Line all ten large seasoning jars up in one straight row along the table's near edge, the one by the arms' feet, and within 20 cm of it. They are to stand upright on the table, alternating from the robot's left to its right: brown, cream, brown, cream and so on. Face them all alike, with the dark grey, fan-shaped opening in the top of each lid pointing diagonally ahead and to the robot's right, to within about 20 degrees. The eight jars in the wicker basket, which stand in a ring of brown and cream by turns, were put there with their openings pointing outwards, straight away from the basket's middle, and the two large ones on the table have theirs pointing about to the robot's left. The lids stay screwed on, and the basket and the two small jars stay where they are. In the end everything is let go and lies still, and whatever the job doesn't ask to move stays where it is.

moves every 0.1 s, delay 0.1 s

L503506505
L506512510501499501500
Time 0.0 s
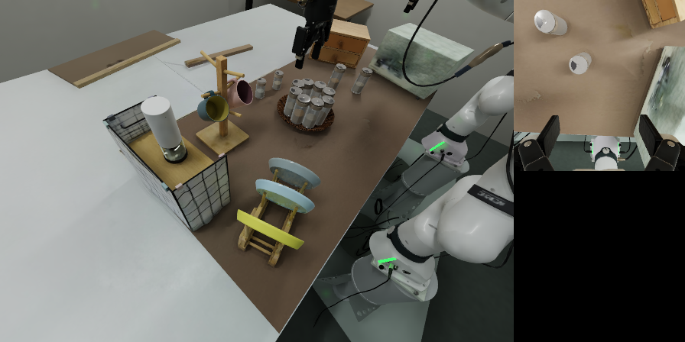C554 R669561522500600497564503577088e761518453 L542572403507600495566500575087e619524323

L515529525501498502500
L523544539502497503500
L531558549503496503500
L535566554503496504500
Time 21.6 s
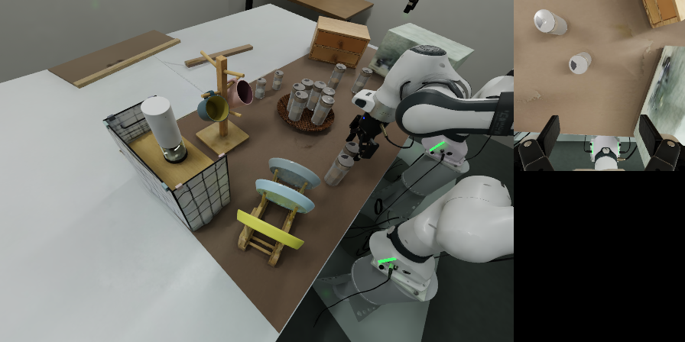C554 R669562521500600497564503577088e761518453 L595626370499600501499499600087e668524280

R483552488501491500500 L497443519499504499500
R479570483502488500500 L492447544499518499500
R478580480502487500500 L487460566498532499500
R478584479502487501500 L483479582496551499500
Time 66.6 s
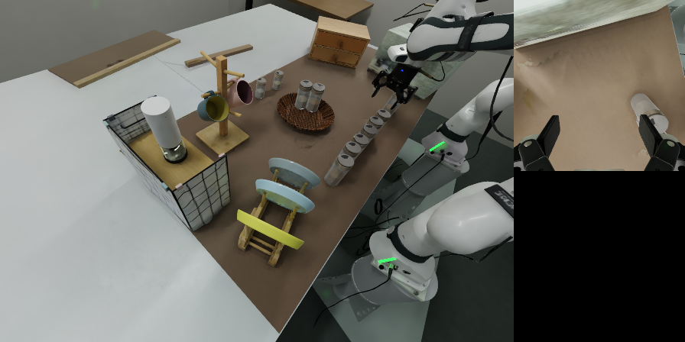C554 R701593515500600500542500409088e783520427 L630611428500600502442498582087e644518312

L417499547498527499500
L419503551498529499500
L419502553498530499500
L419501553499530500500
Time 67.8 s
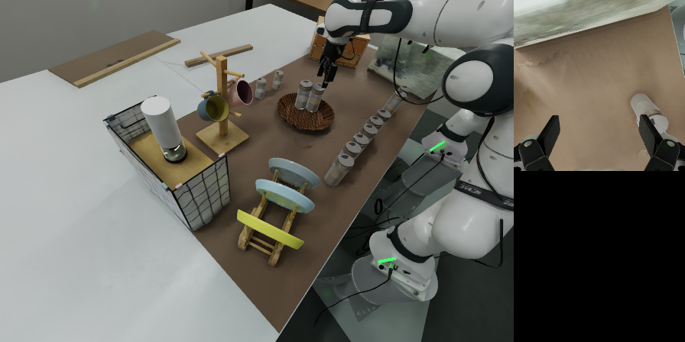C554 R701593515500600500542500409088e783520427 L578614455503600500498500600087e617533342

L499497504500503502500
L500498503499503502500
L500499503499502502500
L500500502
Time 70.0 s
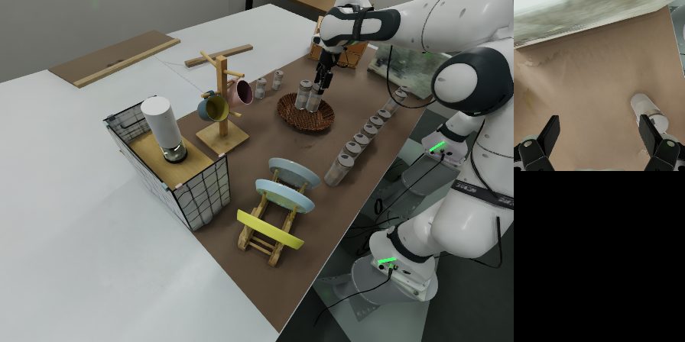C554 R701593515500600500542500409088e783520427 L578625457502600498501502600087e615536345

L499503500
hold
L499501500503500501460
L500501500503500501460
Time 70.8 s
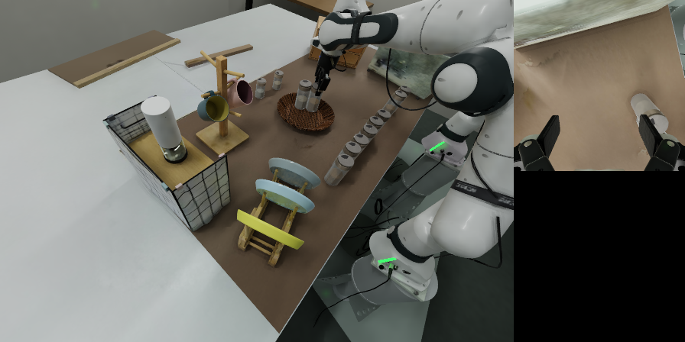C554 R701593515500600500542500409088e783520427 L578626457501600500501500600057e616536345

L501499498500500500460
hold
hold
hold
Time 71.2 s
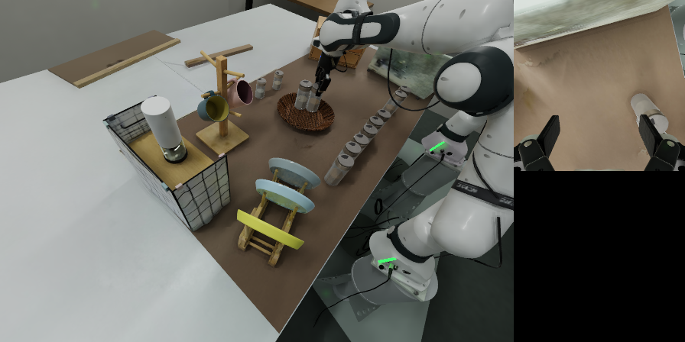C554 R701593515500600500542500409088e783520427 L578626457500600500501500600057e616535344

hold
L500489500
L500480499
L512461497
L524445495500499499490
L553451492499493499490
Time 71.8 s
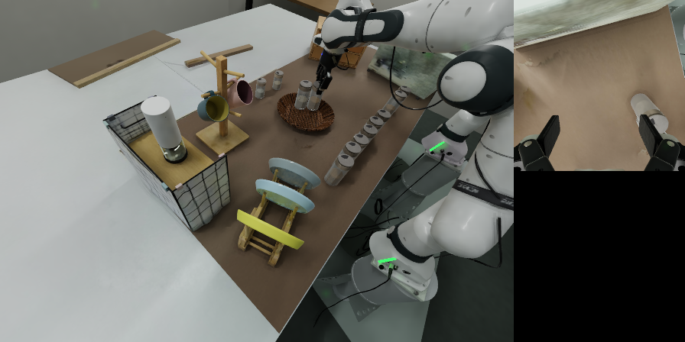C554 R701593515500600500542500409088e783520427 L580620456500600501502499600057e618533342

L577465490499486498490
L596484489499478498490
L605497487499473498490
L605502487499470499490
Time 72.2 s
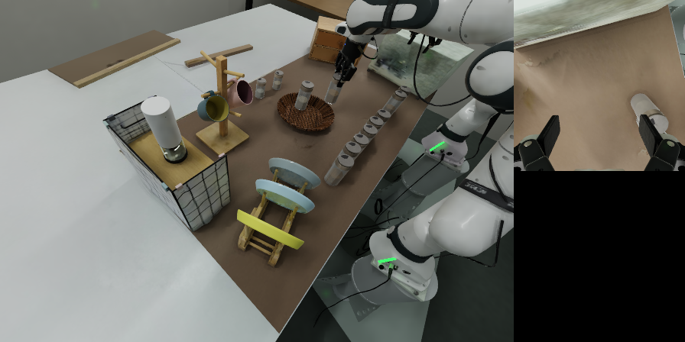C554 R701593515500600500542500409088e783520427 L604612454500600500486500599057e627528337

L602503488500469500490
L598502485501468500490
L596502483502469499490
L587506470502474499490
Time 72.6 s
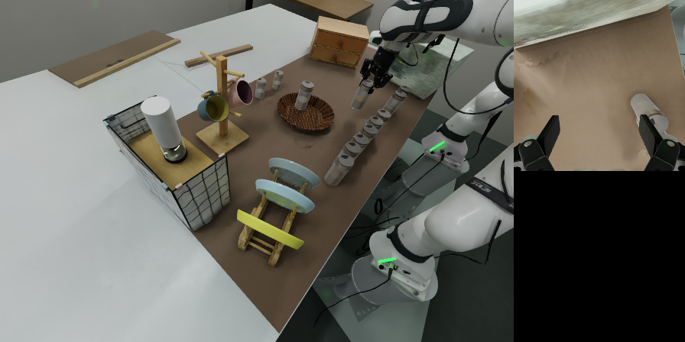C554 R701593515500600500542500409088e783520427 L636614451500600499458501591057e636524332

L579510459501479499490
L552519459501486499490
L529525463502491500490
L509522476502494500490
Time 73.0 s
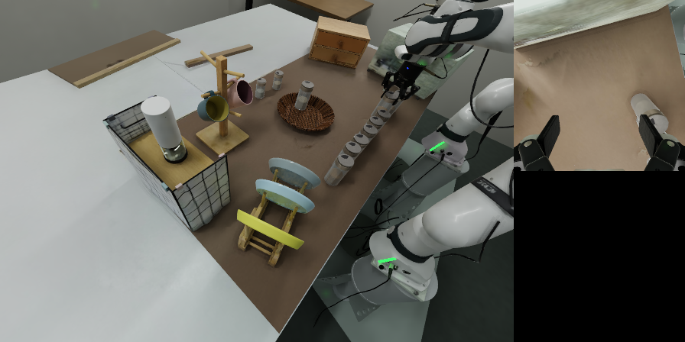C554 R701593515500600500542500409088e783520427 L656621439500600499445501584057e641521326

L500518486502495499490
L500509496502496499490
L500504501502497498490
L502499504502497498490
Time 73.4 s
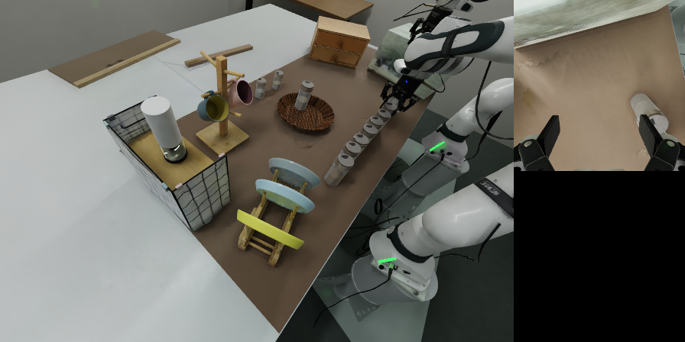C554 R701593515500600500542500409088e783520427 L655628435499600499444500583057e643520323

L503497505501497498490
L504496505501497499490
L504496505501497499490
L504496505501498499490
L504496505
L504496505
L504496505
L504496505
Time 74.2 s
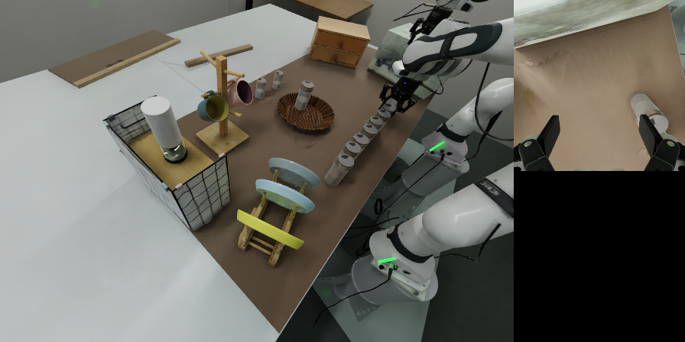C554 R701593515500600500542500409088e783520427 L655628435499600500443500582057e643520323

L504496504
L503497504
L503497503
L503497503
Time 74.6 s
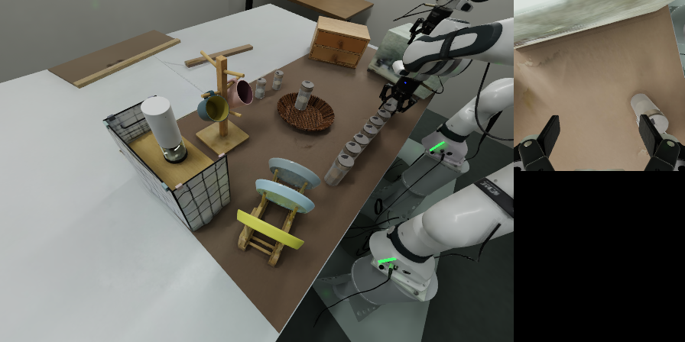C554 R701593515500600500542500409088e783520427 L655628435500600500442500582057e643520323

L502498502
hold
hold
hold
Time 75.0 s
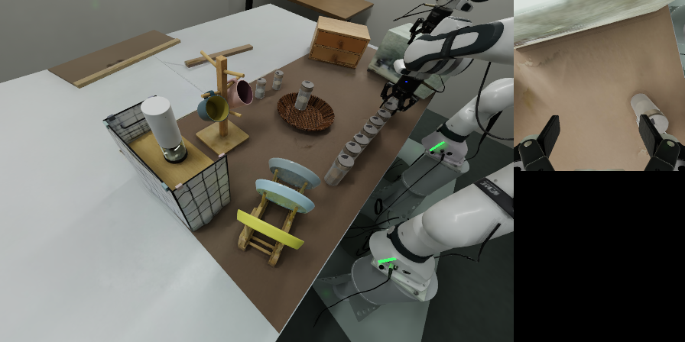C554 R701593515500600500542500409088e783520427 L656627436500600501442499582057e643520323

hold
hold
hold
hold
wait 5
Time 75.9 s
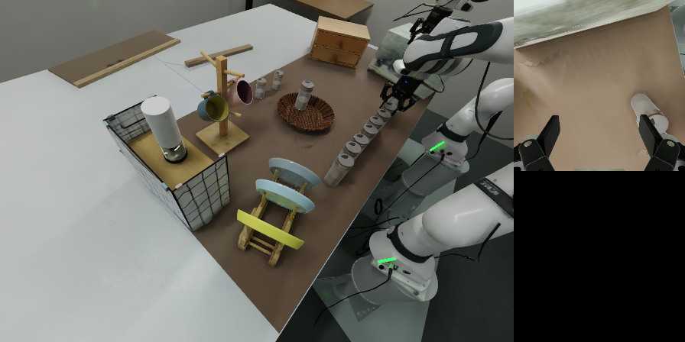C554 R701593515500600500543500409088e783520427 L656627436500600500442500582057e643520323

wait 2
L500500499500500500531
L500500499500500500531
L500500499500500500531
L500501499500500500524
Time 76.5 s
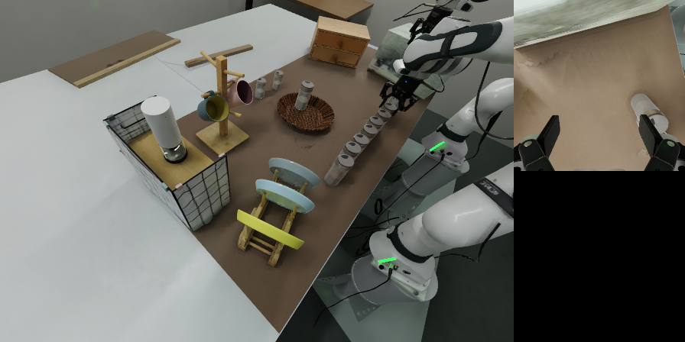C554 R701593515500600500543500409088e783520427 L656627436500600501442500582075e643520323

L500502498500500500512
L500503497
L500503498
L499503498
L499503498
L499502498
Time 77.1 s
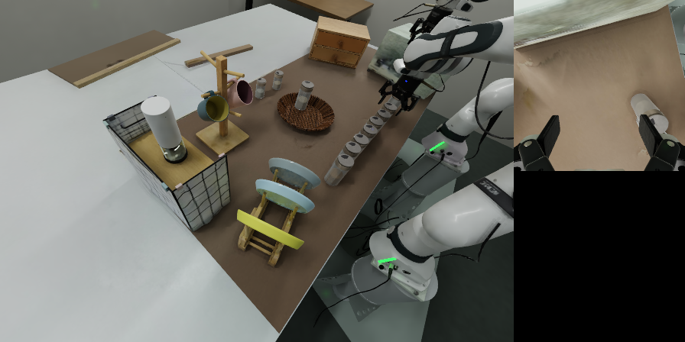C554 R701593515500600500543500409088e783520427 L656627436500600500442500581087e643520323

L500502499
hold
L500491500
L500482501
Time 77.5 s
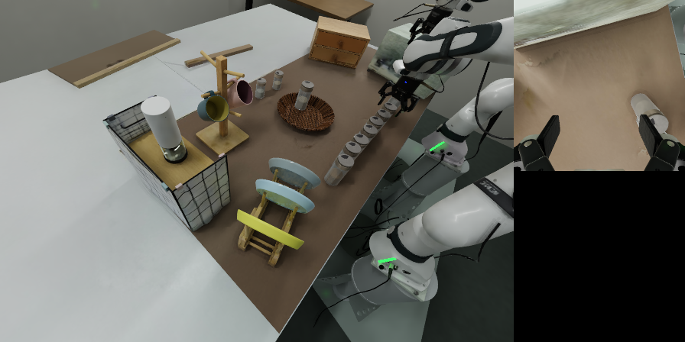C554 R701593515500600500543500409088e783520427 L656628436500600500442500581087e643520323

L491462503
L482443504
L455446511
L432458517
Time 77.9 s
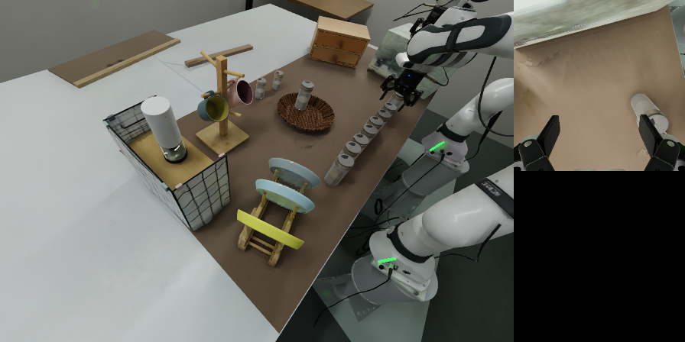C554 R701593515500600500543500409088e783520427 L652617437500600501441499581087e642520321

L415477521
L407490524499503499500
L407497527498503499500
L408500530498504499500
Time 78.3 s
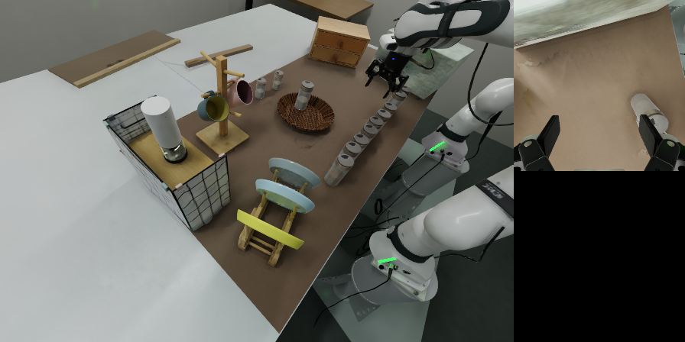C554 R701593515500600500543500409088e783520427 L625610442501600502441499580087e638520323

L408500533498504500500
L407500534498504501500
L406499534498504501500
L406498534498504501500
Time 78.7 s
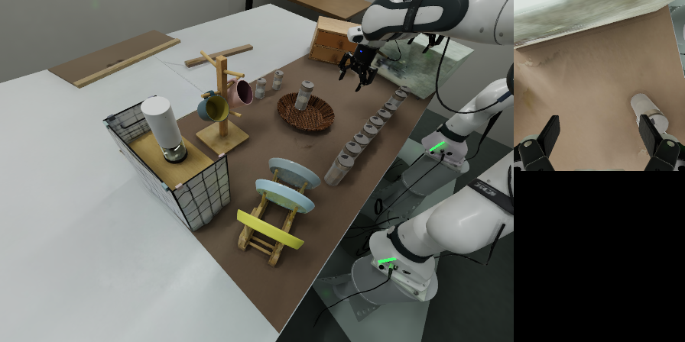C554 R701593515500600500543500409088e783520427 L598610449501600502442499581087e629525332

L409501533498504501500
L412504532499504501500
L432510527499503501500
L451514521499503500500
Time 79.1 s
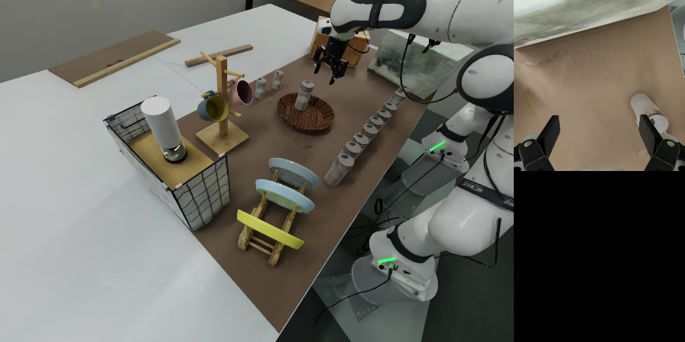C554 R701593515500600500543500409088e783520427 L573611455501600502443499582087e619532342

L471511515498503500500
L483505510498503501500
L489500506499502502500
L491497504499502502500
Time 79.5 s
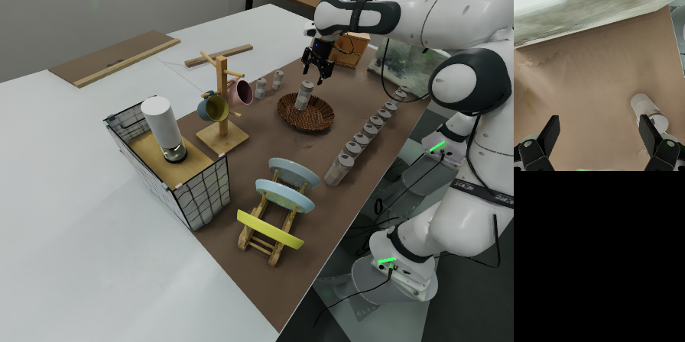C554 R701593515500600500543500409088e783520427 L568614459502600501443500582087e615537347

L493497502499502502500
L493498502499502502500
L495500502
L497501502
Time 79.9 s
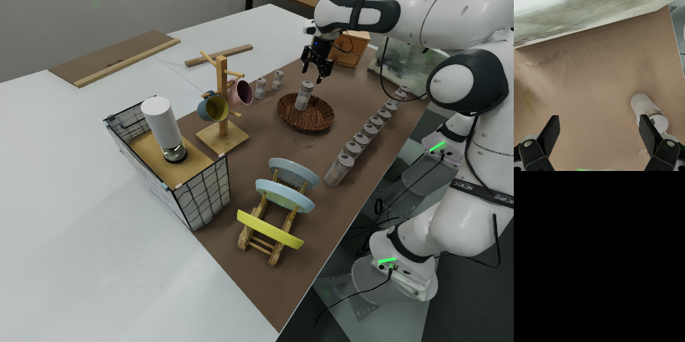C554 R701593515500600500543500409088e783520427 L567613459500600501444500583087e614538348

L498502501
hold
hold
hold
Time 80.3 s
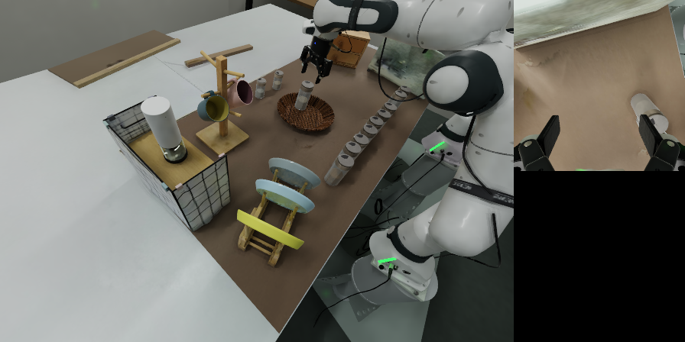C554 R701593515500600500543500409088e783520427 L566614459500600500445500583087e614539348

hold
hold
hold
hold
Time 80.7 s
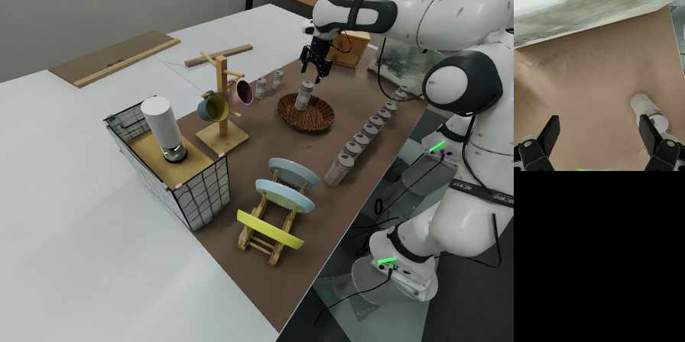C554 R701593515500600500543500409088e783520427 L566614459501600501445500583087e614539349

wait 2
L501504499
L501510499
L501523499
L500535500
L499537502
L498533503
L498521502
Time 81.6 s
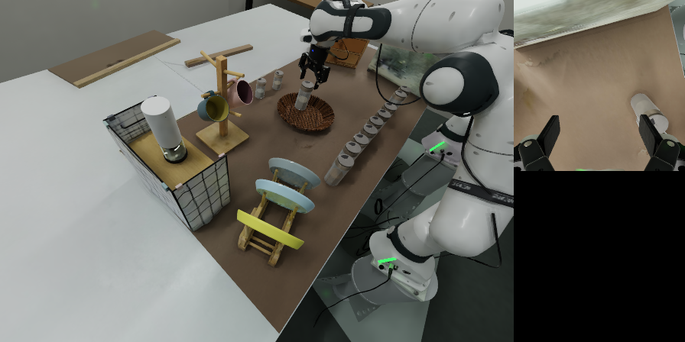C554 R701593515500600500543500409088e783520427 L567623459502600499445502583087e613540349

L498510502
L498504501
L497502501
L498502501502500501460
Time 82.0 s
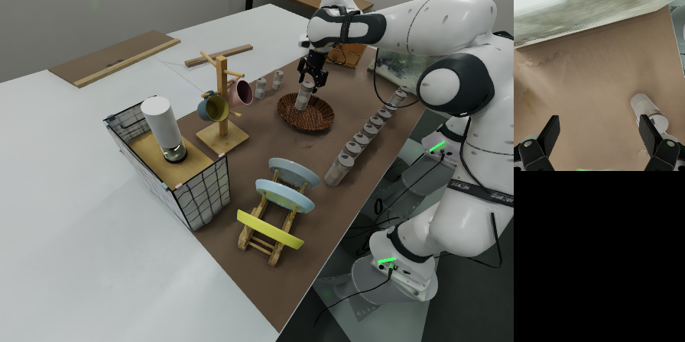C554 R701593515500600500543500409088e783520427 L567625459502600499445502584087e613541350

L498502501502500501460
L498502500501500501460
L499501499501500501460
L499500498500500501460
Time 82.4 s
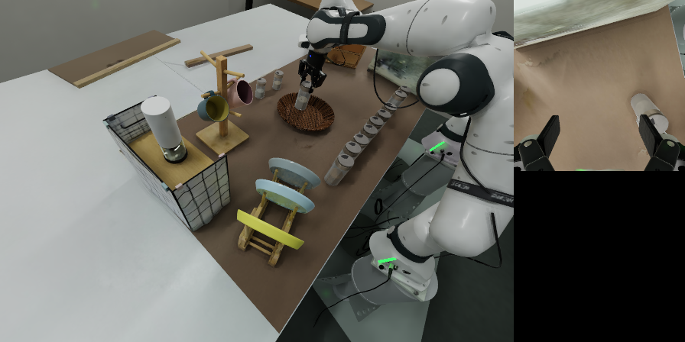C554 R701593515500600500543500409088e783520427 L566625460501600500445500583058e613540350

L499500498500500501460
L499500499500500500460
hold
hold
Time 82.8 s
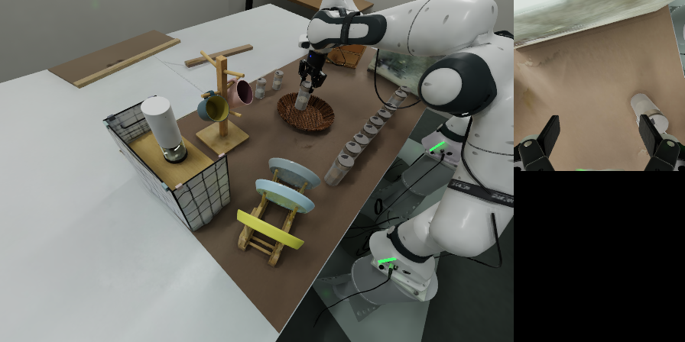C554 R701593515500600500543500409088e783520427 L566625459501600501445500584058e613540349

hold
hold
L501491499
L501481499
L514462500
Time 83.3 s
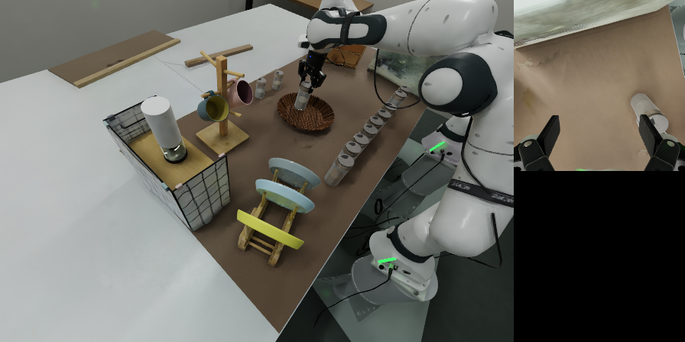C554 R701593515500600500543500409088e783520427 L565625459501600501445500583058e613539349

L526444501
L555449504499499499490
L579461507
L597479509499496499490
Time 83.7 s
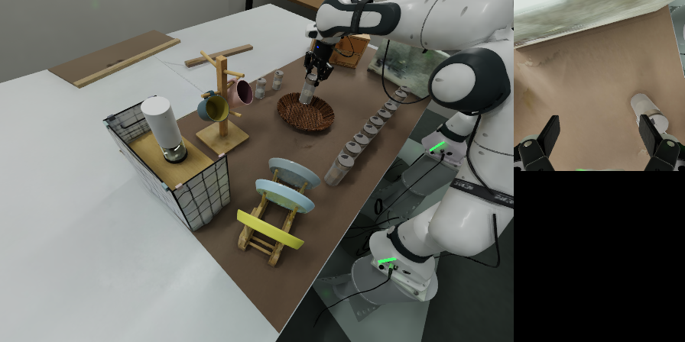C554 R701593515500600500543500409088e783520427 L575613460499600501446499584058e618536347

L604492507499495498490
L603498504499494498490
L599498504500493499490
L597497506501493499490
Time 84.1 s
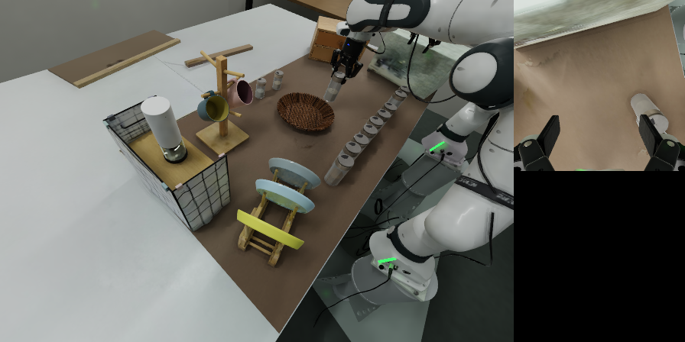C554 R701593515500600500543500409088e783520427 L606613463500600499444501583058e627533346

L597496508501493500490
L597496507501493500490
L597496506501494500490
L589497496501494501490
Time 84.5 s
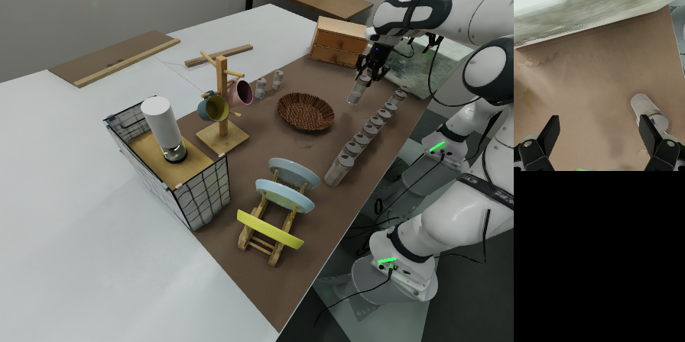C554 R701593515500600500543500409088e783520427 L637615465501600499441501581058e634531346

L581498487501494501490
L564499478501495501490
L550498471501496501490
L537500468502496501490
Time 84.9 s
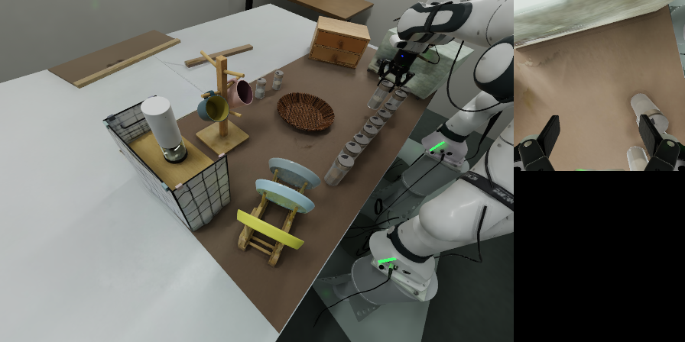C554 R701593515500600500543500409088e783520427 L660617461501600499440502580058e640530344

L531503467502496501490
L523510471502496500490
L518517474501497500490
L511516482501497499490
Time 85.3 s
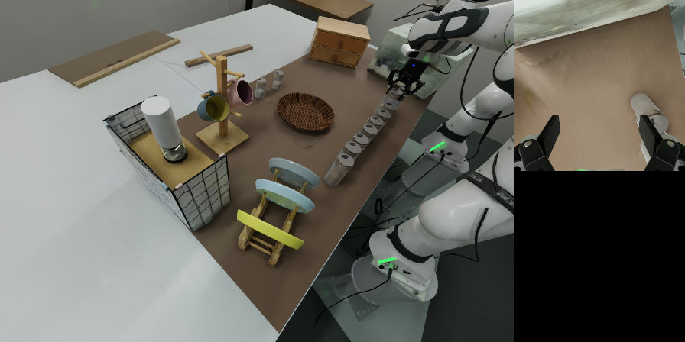C554 R701593515500600500543500409088e783520427 L667622453499600500439500579058e642527339

L507513489501497499490
L506506495501497499490
L506500499501496499490
L505496501501496499490
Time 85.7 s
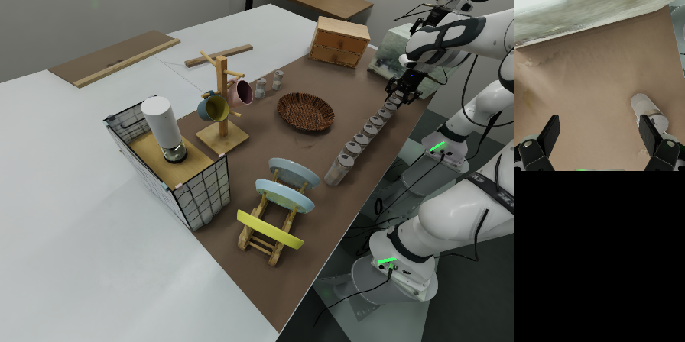C554 R701593515500600500543500409088e783520427 L668628450499600499439500579058e643526338

L505498501501497499490
L505499501501497499490
L505499501501497499490
L505499501501497499490
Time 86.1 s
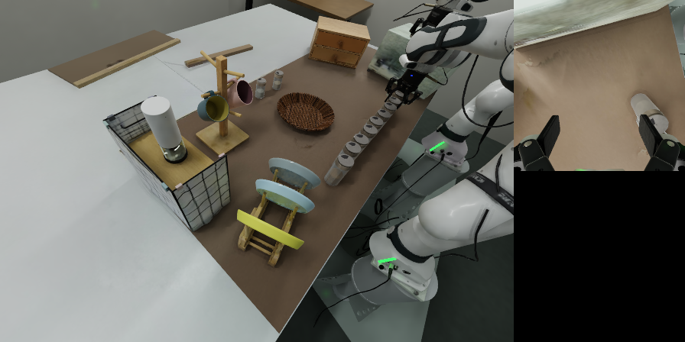C554 R701593515500600500543500409088e783520427 L668628450499600500439500579058e643526337

L505499501501497499490
L505499501500497499490
L505499501500497499490
L505499501500497499490
